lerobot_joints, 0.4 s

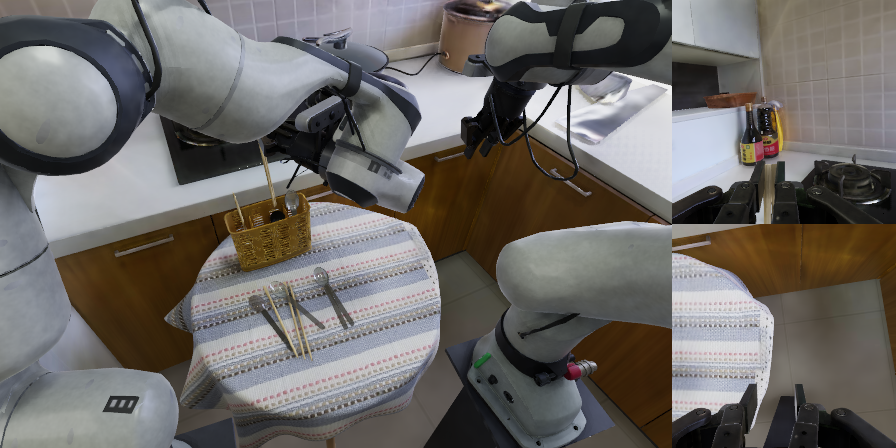R joints -9 -43 -5 -157 3 122 -14, 349 -398 304, 15 8 -99, 1 -100 -7, 35. L joints -14 24 -53 -121 96 69 -131, 490 35 369, 80 60 2, 60 -79 -11, 12. Camera -197 92 791, 65 -21 -73, -30 -95 0
{"right_j1.pos": -8.5, "right_j2.pos": -42.6, "right_j3.pos": -5.5, "right_j4.pos": -157.4, "right_j5.pos": 2.8, "right_j6.pos": 121.5, "right_j7.pos": -14.3, "right_grip.pos": 40, "left_j1.pos": -13.8, "left_j2.pos": 23.8, "left_j3.pos": -52.6, "left_j4.pos": -121.4, "left_j5.pos": 95.5, "left_j6.pos": 68.7, "left_j7.pos": -130.7, "left_grip.pos": 14}

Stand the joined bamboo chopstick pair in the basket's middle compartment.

{"right_j1.pos": -8.5, "right_j2.pos": -42.6, "right_j3.pos": -5.5, "right_j4.pos": -157.4, "right_j5.pos": 2.8, "right_j6.pos": 121.5, "right_j7.pos": -14.3, "right_grip.pos": 39, "left_j1.pos": -15.1, "left_j2.pos": 27.2, "left_j3.pos": -51.3, "left_j4.pos": -121.2, "left_j5.pos": 96.3, "left_j6.pos": 67.4, "left_j7.pos": -132.9, "left_grip.pos": 0}
